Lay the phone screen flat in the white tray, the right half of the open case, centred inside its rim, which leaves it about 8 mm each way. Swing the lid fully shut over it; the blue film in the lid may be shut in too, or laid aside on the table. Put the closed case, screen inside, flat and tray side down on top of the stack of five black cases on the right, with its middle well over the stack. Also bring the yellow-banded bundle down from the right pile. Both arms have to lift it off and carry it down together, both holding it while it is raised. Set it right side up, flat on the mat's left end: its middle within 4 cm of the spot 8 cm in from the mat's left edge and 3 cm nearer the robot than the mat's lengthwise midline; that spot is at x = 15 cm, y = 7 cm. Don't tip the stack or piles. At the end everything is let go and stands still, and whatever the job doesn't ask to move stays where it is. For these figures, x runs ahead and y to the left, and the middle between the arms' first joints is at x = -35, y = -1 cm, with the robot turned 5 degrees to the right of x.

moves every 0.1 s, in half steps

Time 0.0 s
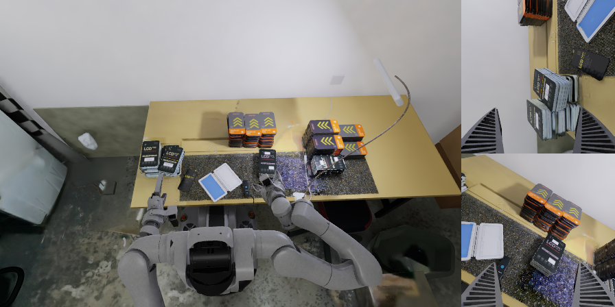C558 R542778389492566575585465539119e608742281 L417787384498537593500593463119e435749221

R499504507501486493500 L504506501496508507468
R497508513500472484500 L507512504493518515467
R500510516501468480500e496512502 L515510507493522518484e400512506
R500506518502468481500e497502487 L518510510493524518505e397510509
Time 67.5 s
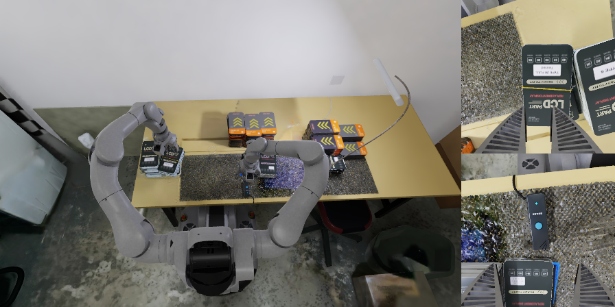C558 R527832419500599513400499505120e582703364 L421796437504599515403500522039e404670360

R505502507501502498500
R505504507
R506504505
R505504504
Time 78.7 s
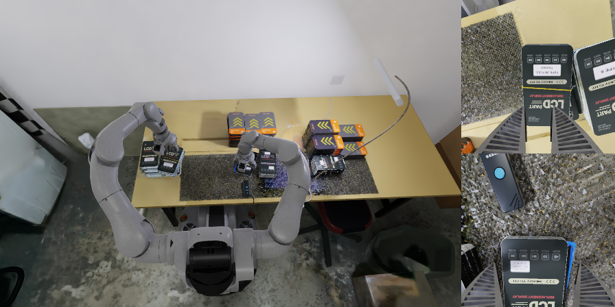C558 R523842439504599514403500526120e567717372 L421796437504599515403500522039e404670360

R501502508
R501502508
R499502507
R499502507
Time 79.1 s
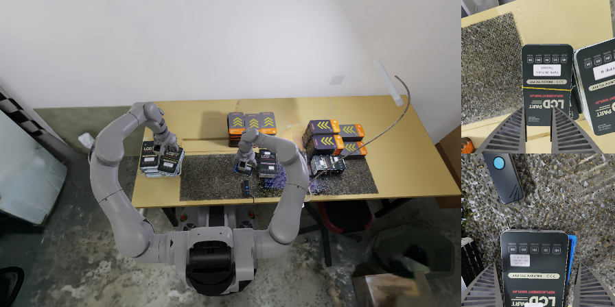C558 R524842441504599514403500526120e566718372 L421796437504599515403500522039e404670360

R499502507
R499502504
R499500504
R499500504
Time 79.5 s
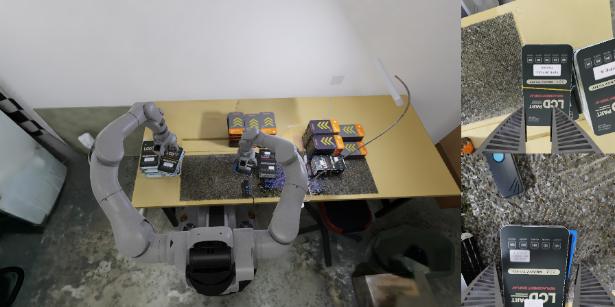C558 R524842443504599514403500526120e564719372 L421796437504599515403500522039e404670360

R497502503
R497502500
R499502502
R499500502
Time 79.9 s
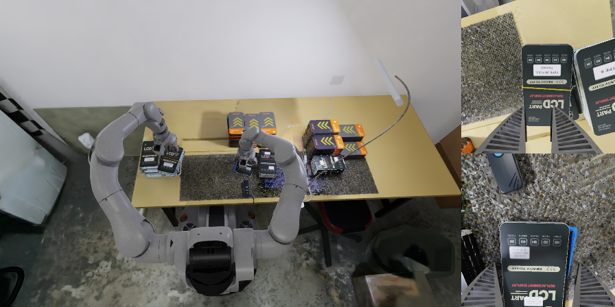C558 R525842444504599514403500526120e563720373 L421796437504599515403500522039e404670360

R499500502
R499500502
R499502502
R497502500
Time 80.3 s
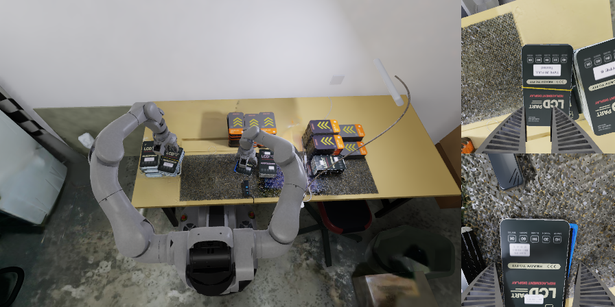C558 R525842445504599514403500526120e563720373 L421796437504599515403500522039e404670360

R497502500
R497500503
R499500502
R497502500
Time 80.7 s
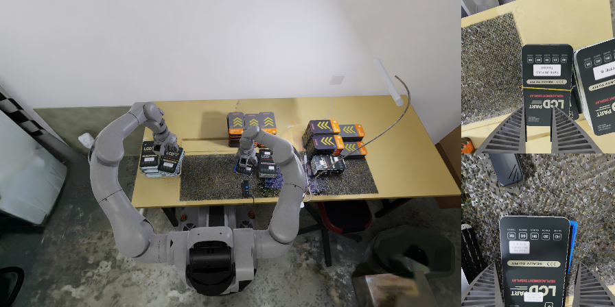C558 R525842446504599514403500526120e562721373 L421796437504599515403500522039e404670360

hold
hold
hold
hold
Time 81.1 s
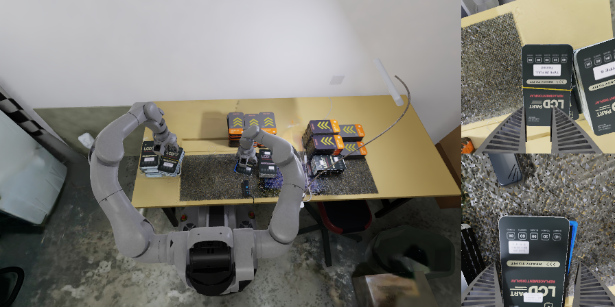C558 R525843446504599513403500525120e562721373 L421796437504599515403500522039e404670360

hold
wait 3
R500500500500500500494
R500500500500500500494
R500500500500500500488
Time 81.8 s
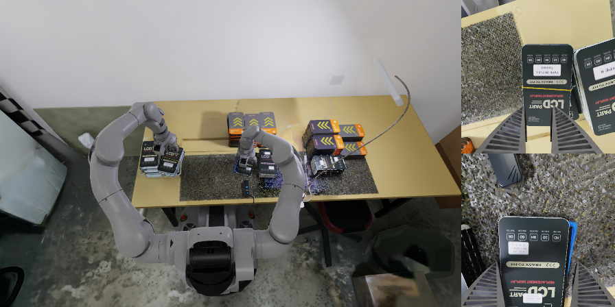C558 R525843446503599513403500525111e562721373 L421796437504599515403500522039e404670360

R500500500500500500488
R500500500500500500488
R500500500500500500488
R500500500500500500489
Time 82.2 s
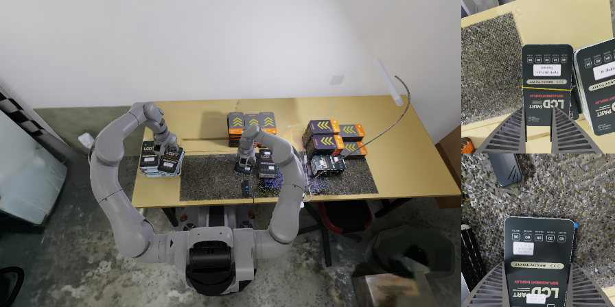C558 R525843446503599513403500525096e562721373 L421796437504599515403500522039e404670360

R500500500500500500491
R500500500500500500494
R500500500500500500494
R500500500500500500504
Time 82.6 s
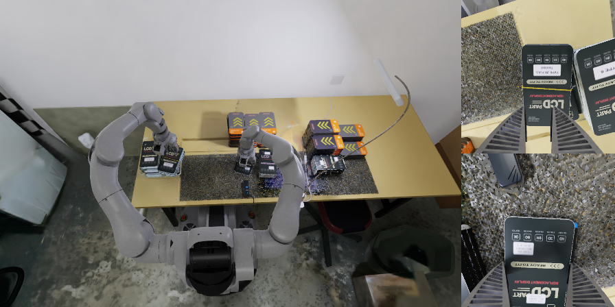C558 R525843446503599513403500525096e562721373 L421796437504599515403500522039e404670360

hold
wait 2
R494498495502496501500
R489498488502492504500
R489498488502490504500
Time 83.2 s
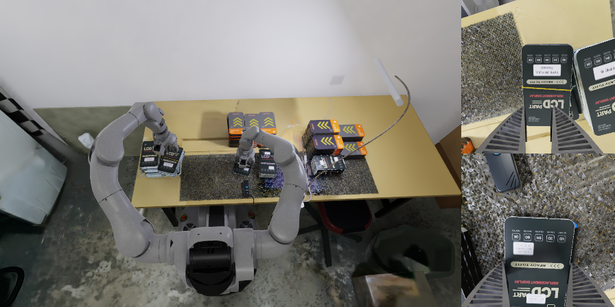C558 R522842444501599514402498521096e563720373 L421796437504599515403500522039e404670360

R495498491500492503500
R495498491500494503500
R496498489500492503500
R499498492502494501500
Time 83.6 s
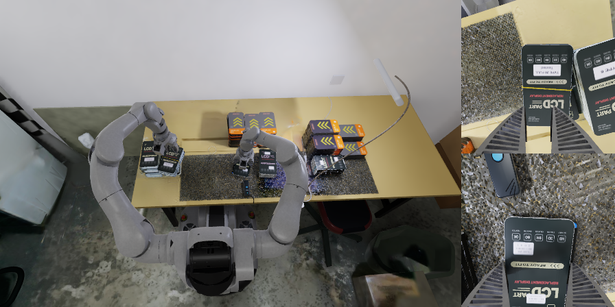C558 R520842442498599514401495516096e565718372 L421796437504599515403500522039e404670360

R499498492502494501500
R501498496
R503498500500498500500
R500494497503494513500
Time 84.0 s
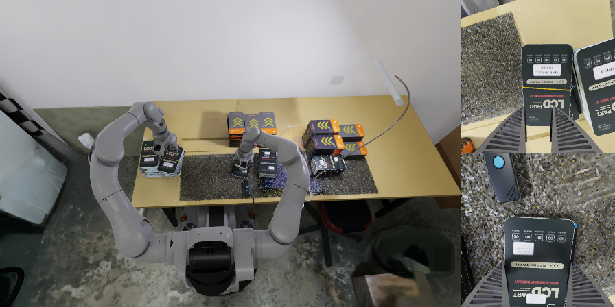C558 R518842441494599514401492513096e568717371 L421796437504599515403500522039e404670360

R495490491504490524500
R506486489506494531500
R515484494505498535500
R520490498502502520500
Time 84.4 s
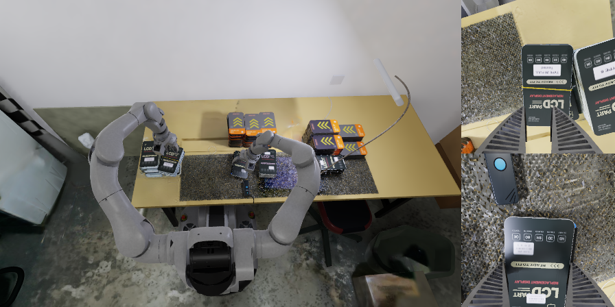C558 R518839440473595517405471508096e578716366 L421796437504599515403500522039e404670360

R517500498
R506502499
R506502499
R506502499
R506502499
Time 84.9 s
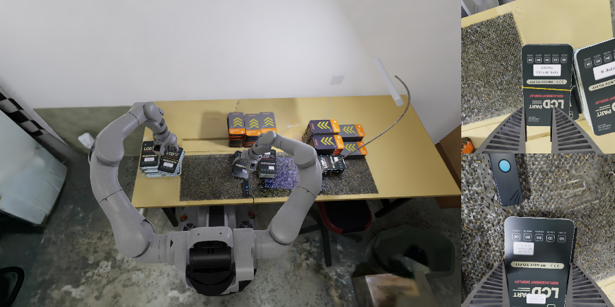C558 R519839440472595517405471509096e580717365 L421796437504599515403500522039e404670360

R504500501
R503500503
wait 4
L511504496501498496494
L522506495501498493494
L528508494502496491500
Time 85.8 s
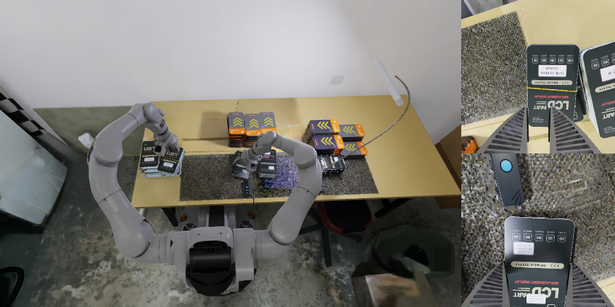C558 R519839440473595517405471509096e580716365 L424797437507599515402503522033e402670359

L528508494502496488500
L528508494502496488500
L528508494502496488500
L531508494502496488500
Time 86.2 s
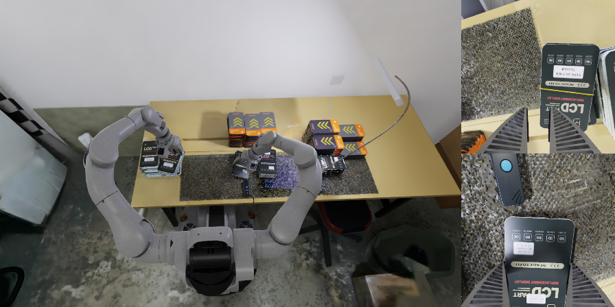C558 R519839440473595517405471509096e580716365 L429798435514598516402510519033e399671358

L522506495502498491500
L522506495502498491500
L525508495500496490500
L529508493502496488500
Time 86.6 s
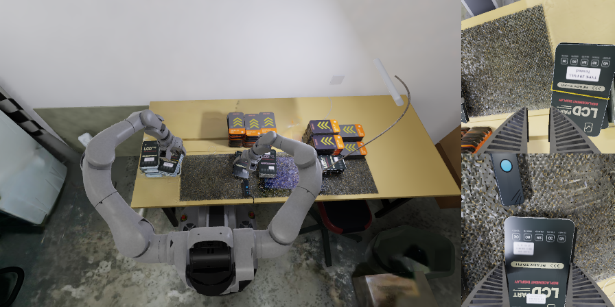C558 R519839440473595517405471509096e580716365 L434800434519597518403516518033e396671357

L530510491502496488500
L530508491502496488500
L529508493500496490500
L529508493500496490500
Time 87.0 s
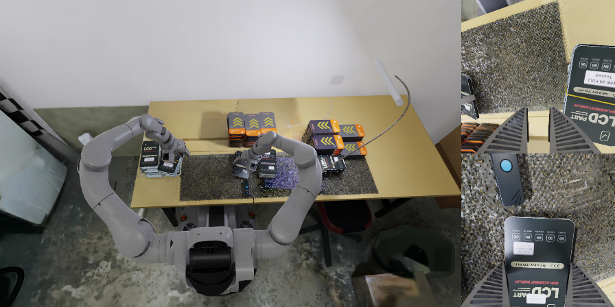C558 R519839440473595517405471509096e580716365 L440801433526595519404523516033e393673356

L522508495502498491500
L522508495500498490500
L525508495500498490500
L528510494500496490500
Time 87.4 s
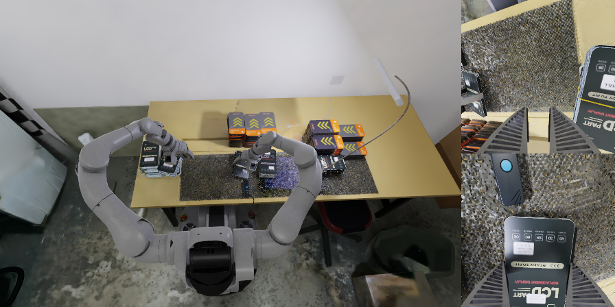C558 R519839440473595517405471509096e580716365 L445803432531593520405529515033e390674355

L529510493502496488500
L530508491502496488500
L529508493502496488500
L529508493502496488500
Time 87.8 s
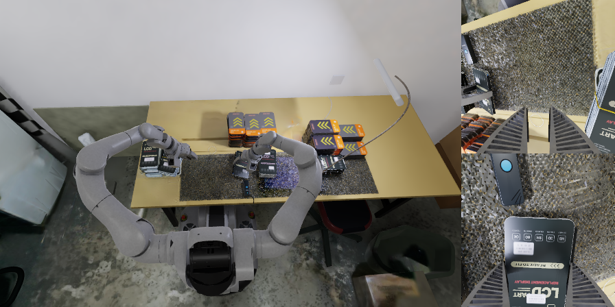C558 R519839440473595517405471509096e580716365 L450804430537590522407535513033e388676354

L522508495499498492500
L522508495500498490500
L525512495502496488500
L526514493502496488500
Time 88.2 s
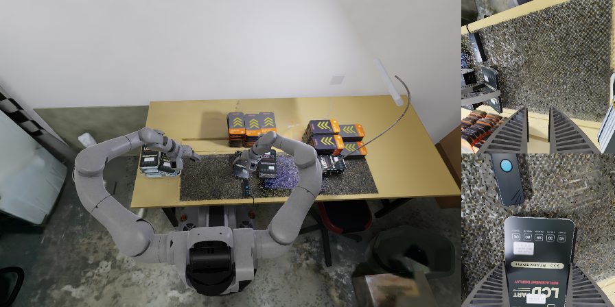C558 R519839440473595517405471509096e580716365 L455806429543587523410542511033e385679354

L525514495502496488500
L527514496501496486500
L526514493501496486500
L514510496501498493500
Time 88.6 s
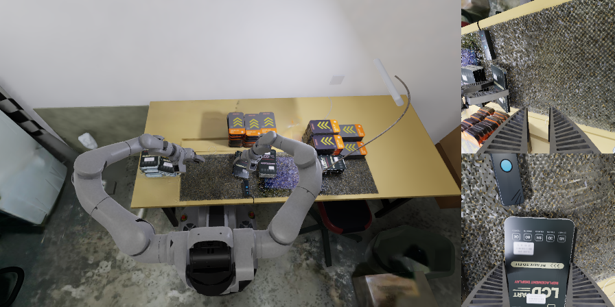C558 R519839440473595517405471509096e580716365 L460808428550583525413549509033e383683353

L515510497502498491500
L523514498502496488500
L524520493501494486500
L525518495501494486500
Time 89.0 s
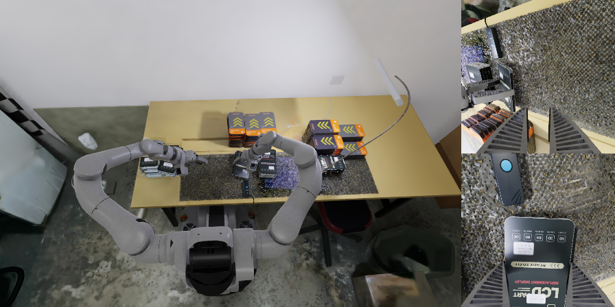C558 R519839440473595517405471509096e580716365 L465811428556578528417556508033e381687353

L522518495501496486500
L517514496502498488500
L517514496500496490500
L521516497500496487500
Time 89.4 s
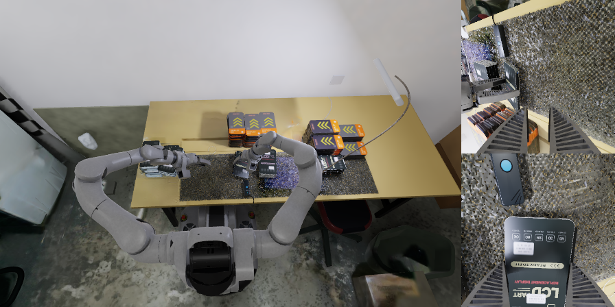C558 R519839440473595517405471509096e580716365 L469813427562573529422563507033e379691353

L525518495501496486500
L522520495501494486500
L525518495501494486500
L517514496500496490500
